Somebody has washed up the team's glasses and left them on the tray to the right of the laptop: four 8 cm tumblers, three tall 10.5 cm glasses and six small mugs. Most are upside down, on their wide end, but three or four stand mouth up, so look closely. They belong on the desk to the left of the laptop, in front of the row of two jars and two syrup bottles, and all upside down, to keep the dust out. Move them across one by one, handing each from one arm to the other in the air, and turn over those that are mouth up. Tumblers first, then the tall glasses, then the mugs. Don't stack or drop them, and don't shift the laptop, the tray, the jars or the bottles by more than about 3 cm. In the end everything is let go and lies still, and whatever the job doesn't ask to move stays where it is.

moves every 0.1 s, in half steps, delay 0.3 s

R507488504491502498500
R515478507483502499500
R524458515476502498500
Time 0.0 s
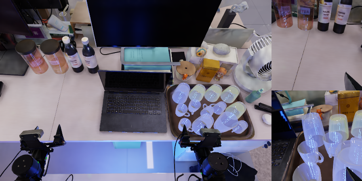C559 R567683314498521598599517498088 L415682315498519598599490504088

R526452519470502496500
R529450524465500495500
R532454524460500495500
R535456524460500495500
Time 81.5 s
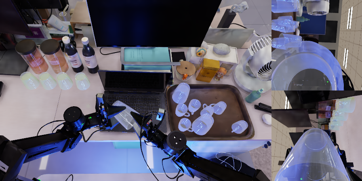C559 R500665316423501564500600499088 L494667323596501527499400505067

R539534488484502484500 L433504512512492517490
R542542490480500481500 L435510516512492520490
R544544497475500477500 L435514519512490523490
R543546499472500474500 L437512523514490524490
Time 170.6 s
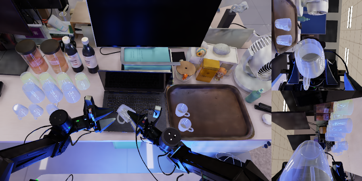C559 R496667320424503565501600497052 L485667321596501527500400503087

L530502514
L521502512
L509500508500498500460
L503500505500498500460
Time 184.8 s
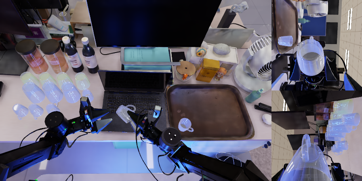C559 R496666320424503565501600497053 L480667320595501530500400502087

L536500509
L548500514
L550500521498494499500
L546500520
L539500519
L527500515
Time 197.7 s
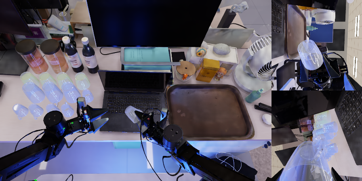C559 R503672321432521570507597477053 L477670322593508537508400502087

R480466493521490509490 L509486489502508491500
R481466495521490509490 L510486491502510491500
R480466493521490509490 L508488491502508494500
R480466493521492509490 L505490491503506497500
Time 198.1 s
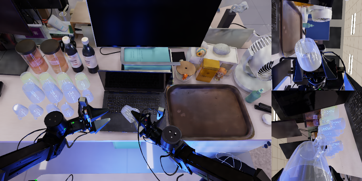C559 R500671321428514568505599486053 L479668321594504534503400503087

R487468494518494507490 L504492493504504498500
R493470496513496506490 L502492494504504498500
R495474496511496506490 L502492494504504498500
R495476496509496505490 L502492494
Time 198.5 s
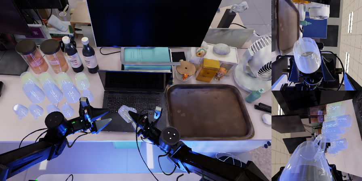C559 R497669321426508566503600492053 L479668320595502532501400505087

R495474496509496505490 L501494496
R497476497509496505490 L500496497
R497478497509498505490
R497484497506498502490
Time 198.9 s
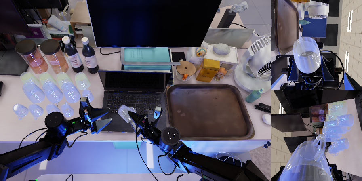C559 R497669320425507566503600493053 L480667320595502531500400504087

R499492502
hold
hold
hold
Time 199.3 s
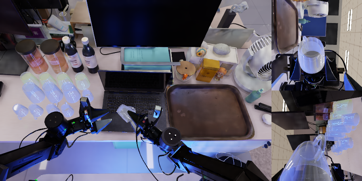C559 R496666320424503565501600497053 L480667320595501530500400503087

hold
L518498507
L537496512502500501500
L549498520
L553502524
L549506522
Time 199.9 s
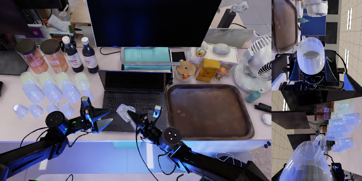C559 R496666320424503565501600497053 L482666320596500529500400502087

L542508519
L528508516
L521508512
L511506509500496503460
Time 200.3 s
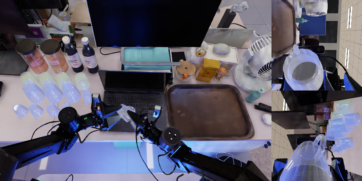C559 R496666320424503565501600497053 L492665323596501529500400502087

L503506505500498503460
L499508504500498503460
L500506503499498502460
L500502503499498502460
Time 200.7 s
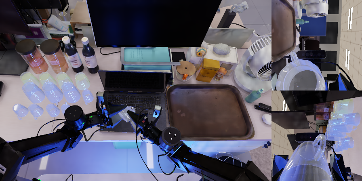C559 R496666320424503565501600497053 L496666324596501529501400501064

L499504504500498503460
L499504502499500502460
R501502498500500500536
R501502498500500500536
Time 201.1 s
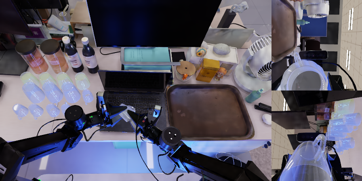C559 R496666320424502565501600497053 L496666325595502530501400502047

R503502497500500500529
R503502497500500500510
R508500494 L487496497
R512500492 L474496491
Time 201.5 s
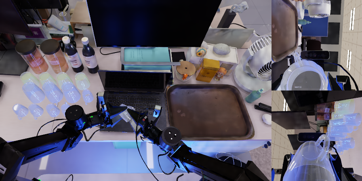C559 R496666320424503565501600497082 L496667325595503530502400503047

R517502486 L459498487504498501490
R520504483 L452500486505498504490
R525504479498502496500 L444510495508494515490
R529508480498502493500 L441520503511490525490
